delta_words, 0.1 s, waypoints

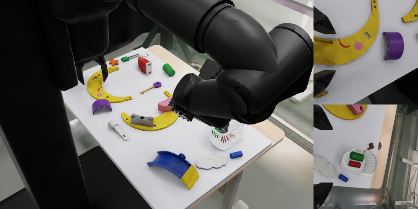R 166 722 706, 35 82 46, 80 0 -60, 107. L -264 872 1078, 6 96 -26, -98 0 -22, 81. Camera 898, 0 68 73, 100 0 0

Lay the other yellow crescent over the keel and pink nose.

R left 1 tipaway 0 open 1 L left 1 down 10 tipaway 0 close 1
